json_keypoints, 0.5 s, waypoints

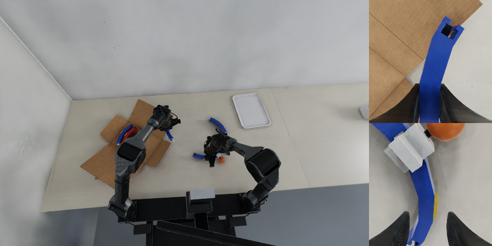R 245 -121 59, 1 18 -98, -100 4 0, 39. L 408 95 108, 14 -1 -99, 14 -99 3, 18. Camera -99 27 1070, 49 -3 -87, -7 -100 0
{"right": {"points": [244.5, -142.9, 177.3, 274.9, -122.3, 59.3, 215.5, -120.1, 59.4]}, "left": {"points": [390.7, 96.0, 226.4, 410.4, 76.7, 108.1, 405.2, 114.1, 107.1]}}

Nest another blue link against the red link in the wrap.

{"right": {"points": [310.3, -171.1, 196.9, 342.0, -135.9, 82.6, 291.3, -167.7, 74.7]}, "left": {"points": [448.1, 286.7, 210.9, 455.8, 272.2, 91.6, 462.1, 291.2, 91.4]}}
